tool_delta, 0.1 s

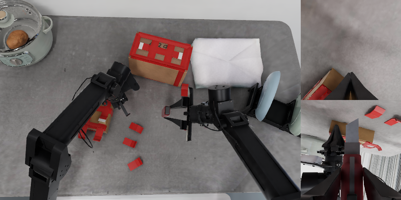R 95 724 198, -85 50 15, -5 20 -98, 28. L -80 845 283, 9 99 13, 52 7 -85, 0. Camera 880, 5 95 32, 100 -5 0

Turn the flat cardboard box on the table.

R500500500500500500472 L487471505502497500500
